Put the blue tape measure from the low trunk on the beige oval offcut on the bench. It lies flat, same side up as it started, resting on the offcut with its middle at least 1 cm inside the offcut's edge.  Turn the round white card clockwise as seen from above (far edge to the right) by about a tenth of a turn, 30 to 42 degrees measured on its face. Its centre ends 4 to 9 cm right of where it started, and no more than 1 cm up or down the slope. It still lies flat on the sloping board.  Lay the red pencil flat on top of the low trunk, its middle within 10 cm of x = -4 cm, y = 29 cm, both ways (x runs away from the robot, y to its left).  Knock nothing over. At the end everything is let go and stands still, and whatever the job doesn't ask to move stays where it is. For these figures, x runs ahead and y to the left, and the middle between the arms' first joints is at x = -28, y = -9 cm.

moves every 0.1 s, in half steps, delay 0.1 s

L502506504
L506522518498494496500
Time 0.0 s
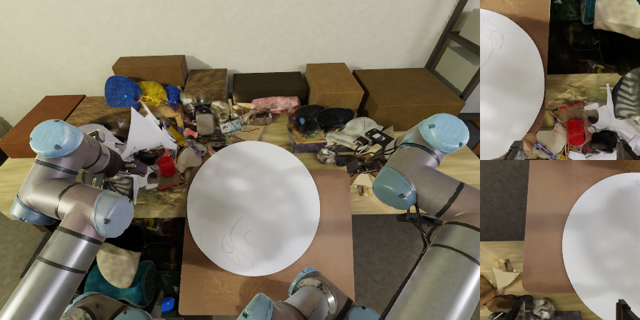C546 R590644375497589546400497500088 L408640375499588548400498502088

L513548537495486492500
L522582560491476489500
L528620580488466483500
L531660594484456479500
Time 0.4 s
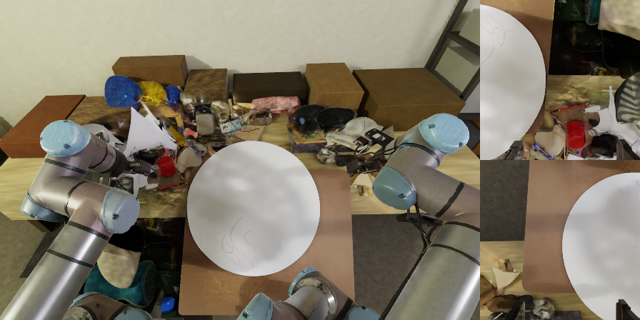C546 R590644375497589546400497500088 L409643378499588547400500498088

L534700601482446476500
L531738600479438474500
L523694572484450479500
L520718560482444480500
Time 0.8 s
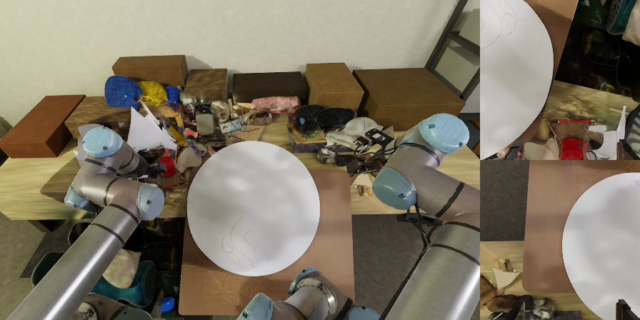C546 R590644375497589546400497500088 L413667391499592540403509476088

L514742545480436478500
L509782527476426476500
L503730514480440480500
L497748492478432480500
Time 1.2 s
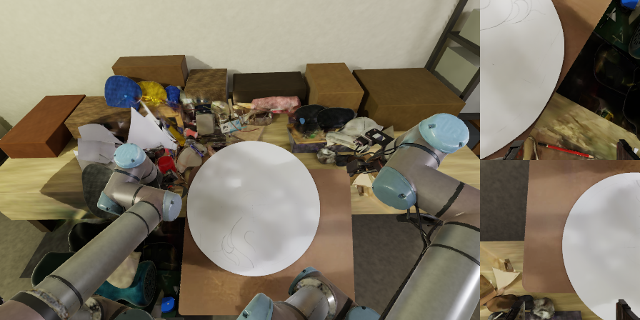C546 R590644375497589546400497500088 L415695398498595532414515451088

L489758465476428480500
L491706465481442486500
L484722439479434486500
L478730414477428486500
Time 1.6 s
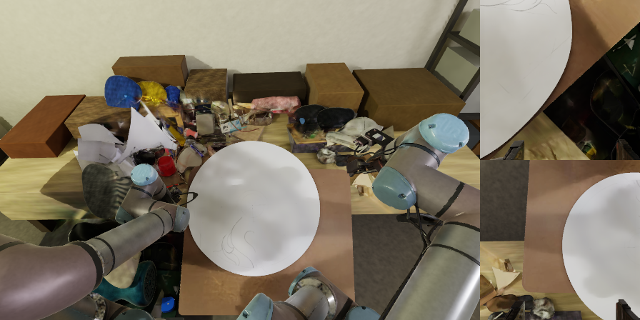C546 R590644375497589546400497500088 L415724396498597522432515428088

L471742384475418486500
L475690400481434490500
L471682380479430492500
L469668364479430492500
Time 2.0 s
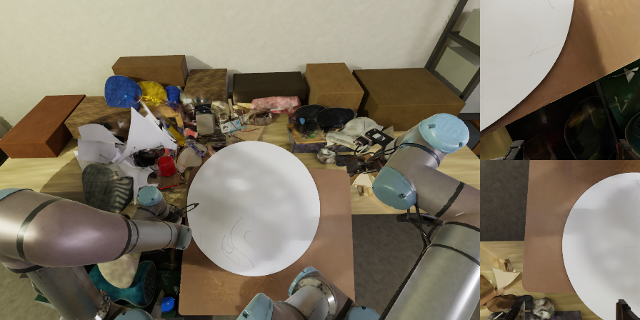C546 R590644375497589546400497500088 L412751385498599513457511410088

L465662345477426494500
L465648335477424494500
L467626334478428496500
L469600344480434498500
